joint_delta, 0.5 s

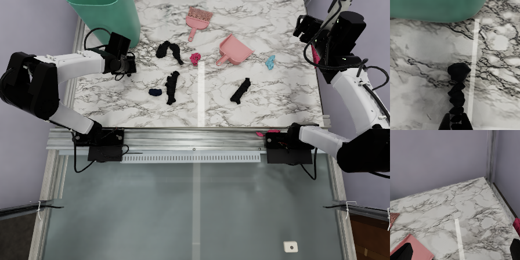R joints 2 62 45 -4 3 14, 374 -401 252, 93 -2 -36, -11 -97 -22, 94. L joints -24 92 44 -18 -13 -27, 326 304 33, 47 5 -88, 11 -99 0, 9. Camera -150 2 812, 23 0 -97, 1 -100 1

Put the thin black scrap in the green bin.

L495435572368500498496
